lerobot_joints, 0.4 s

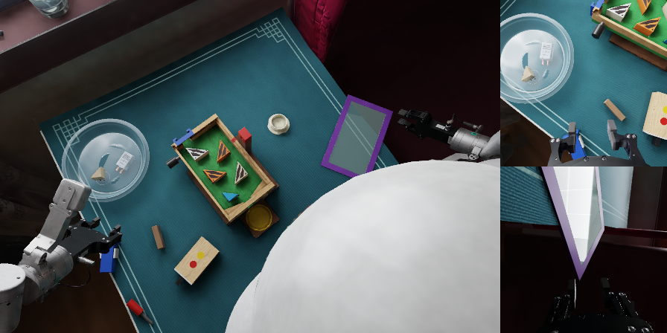R joints 41 76 -141 -69 -8 -11 -74, 225 -502 34, 85 30 -44, 43 12 90, 32. L joints -9 97 33 -121 -62 32 -23, 334 281 196, 32 -38 -87, -77 -64 0, 40. Camera 124 56 916, 22 -14 -97, -52 -86 0
{"right_j1.pos": 40.9, "right_j2.pos": 75.7, "right_j3.pos": -140.8, "right_j4.pos": -69.1, "right_j5.pos": -8.0, "right_j6.pos": -10.7, "right_j7.pos": -73.9, "right_grip.pos": 45, "left_j1.pos": -8.7, "left_j2.pos": 96.7, "left_j3.pos": 32.7, "left_j4.pos": -121.4, "left_j5.pos": -62.0, "left_j6.pos": 32.1, "left_j7.pos": -22.5, "left_grip.pos": 57}

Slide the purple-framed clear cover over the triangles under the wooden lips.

{"right_j1.pos": 26.5, "right_j2.pos": 69.1, "right_j3.pos": -131.3, "right_j4.pos": -65.0, "right_j5.pos": -3.3, "right_j6.pos": -6.7, "right_j7.pos": -79.7, "right_grip.pos": 43, "left_j1.pos": -8.7, "left_j2.pos": 96.7, "left_j3.pos": 32.7, "left_j4.pos": -121.4, "left_j5.pos": -62.0, "left_j6.pos": 32.1, "left_j7.pos": -22.5, "left_grip.pos": 57}
